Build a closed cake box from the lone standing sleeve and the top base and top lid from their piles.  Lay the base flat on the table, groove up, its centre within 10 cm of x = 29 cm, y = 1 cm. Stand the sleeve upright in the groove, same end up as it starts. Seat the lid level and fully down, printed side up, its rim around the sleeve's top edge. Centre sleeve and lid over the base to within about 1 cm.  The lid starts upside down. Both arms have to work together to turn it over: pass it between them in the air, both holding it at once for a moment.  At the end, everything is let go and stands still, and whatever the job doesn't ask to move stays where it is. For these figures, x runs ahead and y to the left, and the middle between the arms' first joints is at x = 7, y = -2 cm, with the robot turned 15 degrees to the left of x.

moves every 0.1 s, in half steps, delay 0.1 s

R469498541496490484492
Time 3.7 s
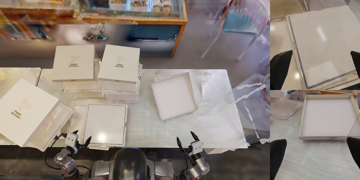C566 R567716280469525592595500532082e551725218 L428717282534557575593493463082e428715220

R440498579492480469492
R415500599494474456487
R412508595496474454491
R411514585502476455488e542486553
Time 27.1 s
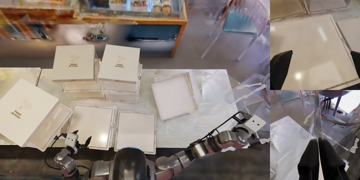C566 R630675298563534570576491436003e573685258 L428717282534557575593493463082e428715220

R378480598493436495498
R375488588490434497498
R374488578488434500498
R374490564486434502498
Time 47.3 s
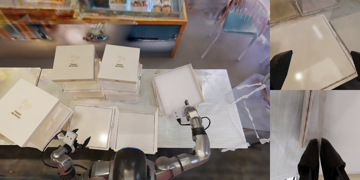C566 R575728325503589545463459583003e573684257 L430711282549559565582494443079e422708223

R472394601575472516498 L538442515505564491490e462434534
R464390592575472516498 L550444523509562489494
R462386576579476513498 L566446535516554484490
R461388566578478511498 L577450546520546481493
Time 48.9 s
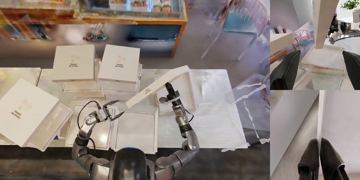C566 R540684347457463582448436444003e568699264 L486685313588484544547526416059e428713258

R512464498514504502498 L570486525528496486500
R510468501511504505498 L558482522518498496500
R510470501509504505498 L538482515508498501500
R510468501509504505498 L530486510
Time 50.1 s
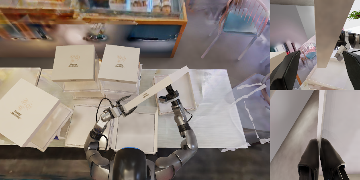C566 R541684346457462582447438443003e567700265 L498683318586474544551533420059e438717265

R510468501511502505498 L504486497
R510468501509504505498 L503486495
R510468501509504505498 L504490497
R508468499509504507498 L502494498
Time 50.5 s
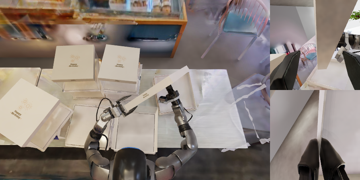C566 R541684346457462582447438443003e567700265 L498683318586474544551533421059e438717266

R510470499511504507498 L502494498
R510470501511504507498 L502494498
R510470501509502505498 L502494498
R510470501509502505498 L502494498
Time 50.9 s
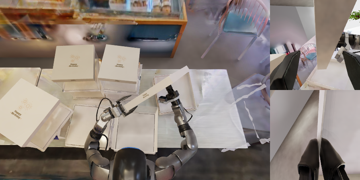C566 R541684346457462582447438443003e567700264 L498683318586473544551533421059e439717266

R508470501509502505498 L502494498
R510468501511504507498 L502494498
R510468501511504507498 L502496498
R510468501511504507498 L502496498
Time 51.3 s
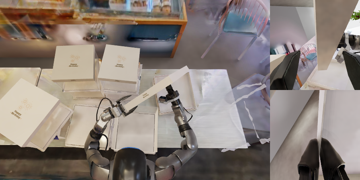C566 R541684346457462582447438443003e567700264 L499682318586473544551534421059e439717266

R508468501509504505498
R508468501509502505498
R508468501509502505498
R508468499509502507498
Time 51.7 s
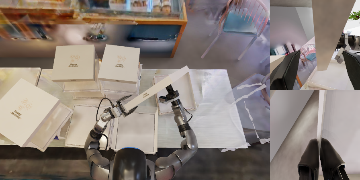C566 R540684346457462582447438443003e567700264 L499682317586473543551534421059e439717266

R510468499511504507498
R510468501511504505498
R510468501511504505498 L513506506496500499492
R510470501509502505498 L526512513492500497492
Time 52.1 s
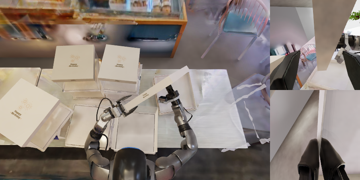C566 R541684346457462582447438443003e567700265 L499681317586472543551534421056e440717266

R508470499509502507498 L532518516489500495489
R508468499509502507498 L531522518490500497493
R510468499511504507498 L520516511492500499494
R510468501511504505498 L509510507
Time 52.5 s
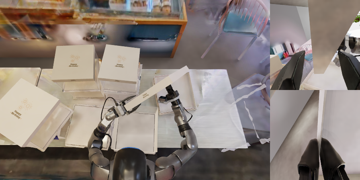C566 R540684346457462582447438443003e567700265 L504684320585473545551528419045e443718268

R510468501509504505498 L502506502
R508470501509502505498 L502504500
R508470501509502507498 L502504500
R510468501509504507498 L502504500
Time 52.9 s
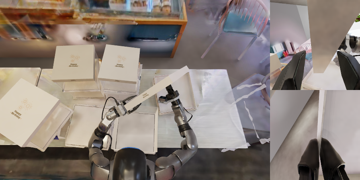C566 R541684346457462582447438443003e567700264 L504684320585473545552527419044e443718268

R510468501509504507498 L502504500500500500460
R508468499511504505498 L502504500500500500460
R508468499511502505498 L502502500500500500471
R508468499511502507498 L502504500500500500471
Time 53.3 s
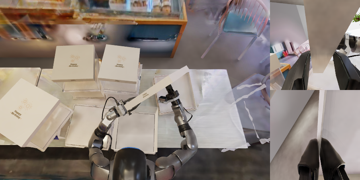C566 R541684346457462582446438443003e567700265 L505684320585473545552528419030e443718268

R510468499509502507498 L500504500500500500471
R510468499509502507498
R508470499509502505498
R508470499509502505498
R508468499511502505498
R508470499509502505498
R508470501509502507498
R508468501509502507498
R508470501509504507498
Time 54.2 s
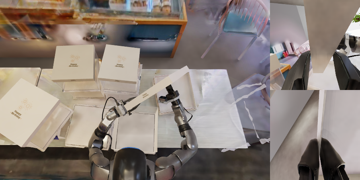C566 R541684346457462582446438443003e567700265 L505684320585473545552528419030e443718268

R508468499509502507498
R508468499509502505498
R508470499509502507498
R508470501509502507498
R508470501509502507498
R508470501509502507523
R508468501509502507523
R508468501509504507516
R508476499507504505500 L502496500
R508478499507504505500 L502494500
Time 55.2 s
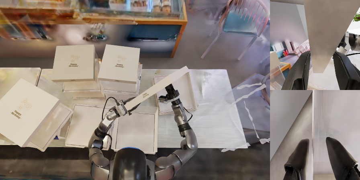C566 R541682346458461582447438442024e567700265 L504685320585474545552527419030e443719268

R506480499506502503500 L502496500
R508482501506502503500 L502494498
R516492484505502503500 L502494498
R526502466505502503500 L502494498
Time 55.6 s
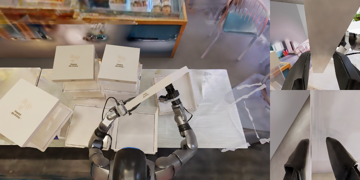C566 R541683346458461582446438443024e568700263 L505685320585474545552527419030e443719268

R528504452507500505508 L502494498
R532498451509500507508 L500494498
R546490451511502505505 L507482479516492510490
R558486454511502505500 L515472460529484522490
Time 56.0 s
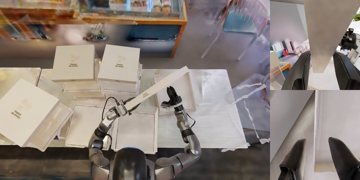C566 R547688337457462582447438443032e572699256 L505685320585474546552529420030e442718268

R577482457511502505500 L517472445541480533490
R587482460509502505500 L512478444543478532490
R598484462507502505500 L505488447545478532490
R598488462507504505500 L499492450547480530490
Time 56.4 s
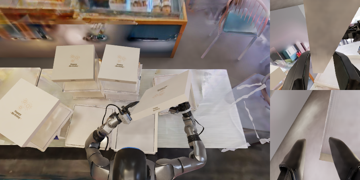C566 R560689330457461581447438442032e575697250 L507681310584478550552558437030e438715267

R567486474507504505500 L488500455549482530490
R537484489506504503500 L480508458548482528490
R516482498506502503500 L469514466548484528490
R514484498506504501500 L463512467550488527490
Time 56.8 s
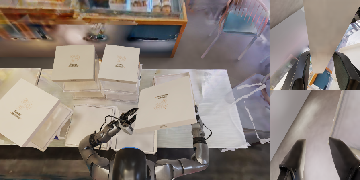C566 R567689327458459581448437441032e575695248 L504682303583480552544581462030e431712263

R512484498506504501500 L452512474546490528490
R510484499506504501500 L446508477546492528490
R512484500506504501500 L441508482538494529490
R512484500506504501500 L440510486534496530490
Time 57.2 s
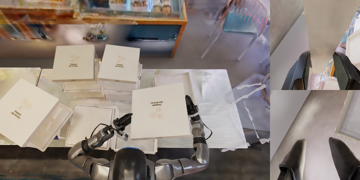C566 R567689327458459581448438441032e575695248 L495686299584483552528595485030e421706252

R512486500506504501500 L440510490524498529490
R510488499 L440512490518500530490
R510488499 L442510490514500526490e487472449
R508488499 L442514492510502525490e494484454
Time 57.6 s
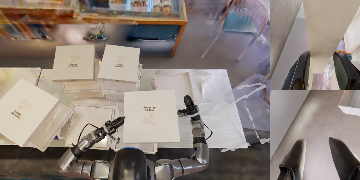C566 R567689327458459581448438441032e575695248 L485691296586494551510599494030e416699241

R510488501 L444516492506502525490
R510488501 L444522492502502526490
R510488501 L444524490499502524490
R510488499 L444526490497504525490
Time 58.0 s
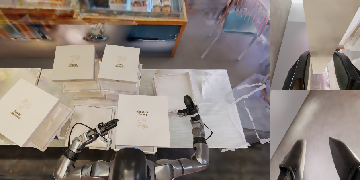C566 R567689327458459581448438441032e575695248 L476695294587507549494600495030e415697235

R508488499 L461520495496502517490
R508488499 L480514501495500511490
R508490499 L492506503
R508492499 L494504503
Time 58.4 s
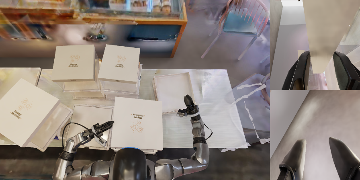C566 R567688327458458580448438441032e575695248 L472698293587515547486599494030e415696233

R508492499 L494502503
R508492499 L494502503
R508492499 L494500503
R508492499 L494500503
R508492501 L495500505
R508492501 L495500505
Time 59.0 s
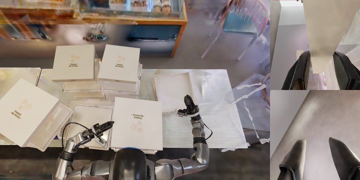C566 R567688327458458580448438441032e575695248 L471698293587516547485599494030e415695233

R506494499 L494500503
R506494499 L494500503
R504494499 L494500503
R506494499 L495500505
R504494499 L495500505
R504494499 L495500505
R504494499 L495500505
R504494499 L495500505
R504494499 L496500503
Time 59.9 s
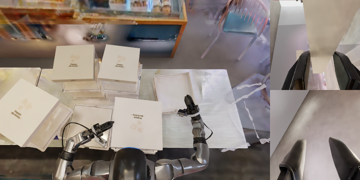C566 R568688327458458581448439441032e575695248 L471699293587516547485599493030e415695233

R506494499
R504496499
R504496499
R504496499
R504496501
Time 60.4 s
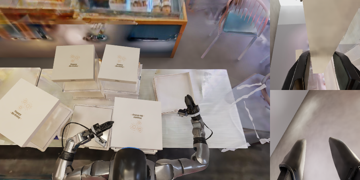C566 R568688327459457580448439441032e575695248 L471699293587516547485599493030e415695233

R504496501
R502496500
hold
hold
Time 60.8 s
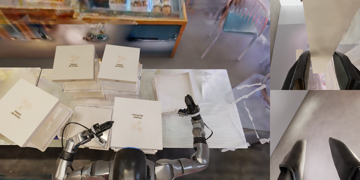C566 R568688327459457581448439441032e575695248 L471699293587516547486599493030e415695233

R502496500
R502496500
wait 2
L497518496500502498490
L495534493502504498490
L497534492
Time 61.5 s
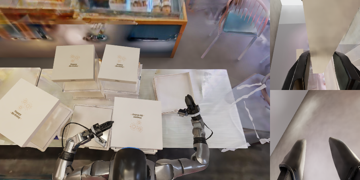C566 R568687327459457580448439441032e575695248 L470700293587514547488599493030e415696233

L499520494
L502508498
L500504500
hold
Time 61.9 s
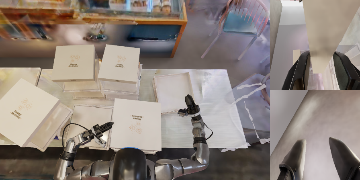C566 R568687327459457580448439441032e575695248 L470702292587515546487599493030e416698232

hold
hold
hold
hold
hold
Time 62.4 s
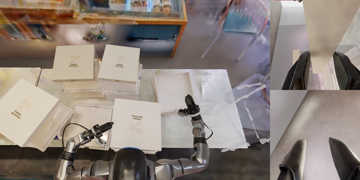C566 R568687327459457580448439441032e575695248 L470703292587515546487599493030e416698232

hold
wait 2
L500508498
L502518498
L499524496
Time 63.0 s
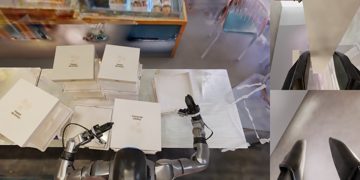C566 R568687327459457580448439441032e575695248 L470704292587515546487599493030e416699232

L499524496
L493518493
L488510489
L488506488502502502490
